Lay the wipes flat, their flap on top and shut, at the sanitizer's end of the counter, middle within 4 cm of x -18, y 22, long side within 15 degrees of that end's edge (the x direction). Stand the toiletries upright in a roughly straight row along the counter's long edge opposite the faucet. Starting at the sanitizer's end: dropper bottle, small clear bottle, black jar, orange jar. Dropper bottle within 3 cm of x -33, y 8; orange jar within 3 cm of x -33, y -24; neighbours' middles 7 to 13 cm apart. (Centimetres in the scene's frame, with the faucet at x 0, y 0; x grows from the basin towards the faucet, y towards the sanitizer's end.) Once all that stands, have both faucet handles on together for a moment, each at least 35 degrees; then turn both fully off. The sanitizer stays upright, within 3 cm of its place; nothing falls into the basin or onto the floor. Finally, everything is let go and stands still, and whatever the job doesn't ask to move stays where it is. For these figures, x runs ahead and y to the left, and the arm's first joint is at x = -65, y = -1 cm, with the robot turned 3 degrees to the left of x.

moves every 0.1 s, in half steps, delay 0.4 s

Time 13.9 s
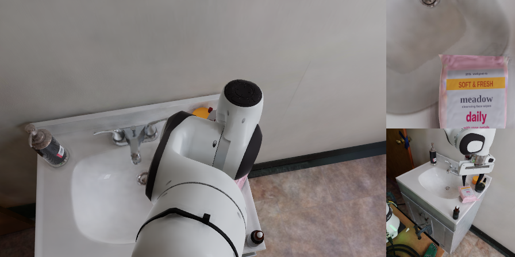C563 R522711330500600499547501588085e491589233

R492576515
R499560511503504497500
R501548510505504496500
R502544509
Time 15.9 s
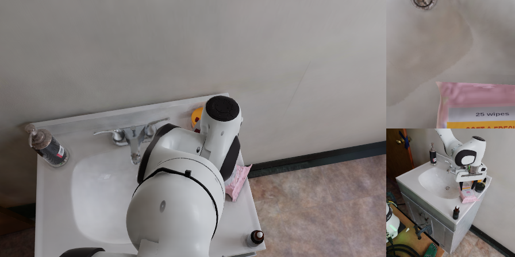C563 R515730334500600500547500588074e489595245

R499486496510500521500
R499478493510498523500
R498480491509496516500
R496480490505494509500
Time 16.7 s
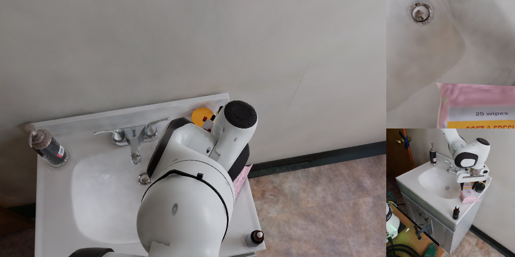C563 R516729335489599506549500587074e491594244

R494486490
R496486493
R498488494
R497492497
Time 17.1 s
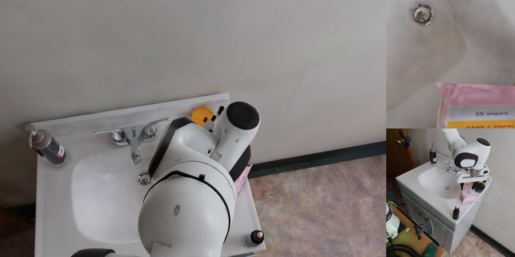C563 R516729334488599506548500588074e491594244

R499496498
hold
hold
hold
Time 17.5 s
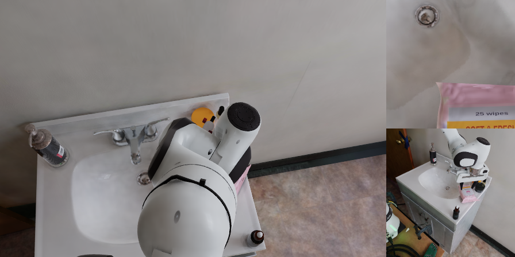C563 R515728333487599506546500589074e491593242

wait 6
R502502475
R501502446
R500500412
R499496387
R491494375503502497500
R486492369
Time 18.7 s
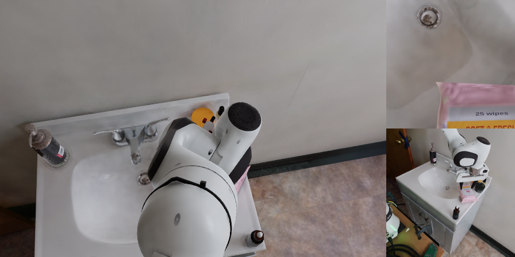C563 R514727332487599505546501589074e492592240

R472492373503524495500
R464492380503546495500
R449492390503564495500
R437492401503570495500
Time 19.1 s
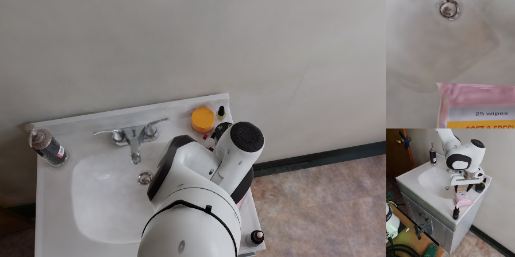C563 R513728317485599505548503588074e491589231

R425492411503574495500
R422490420505576496500
R417490429505578496500
R415490436505578496500
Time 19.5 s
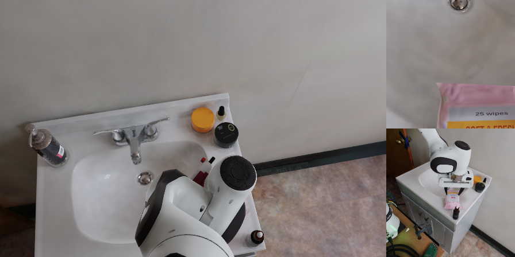C563 R509728303488599507565503576074e490585220

R409490447505572496500
R405490455506564495500
R400490465506544495500
R397492470506528498500
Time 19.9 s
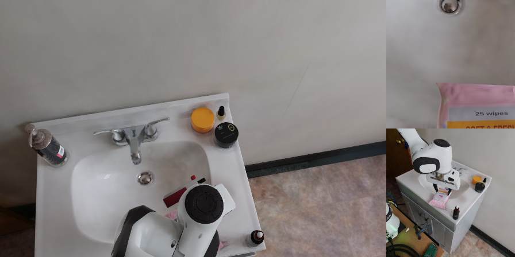C563 R494728291492599510591503542074e485583206

R395492477507516499500
R392492480507510499500e460508458
R393492484506506498500
R391492484504504499500
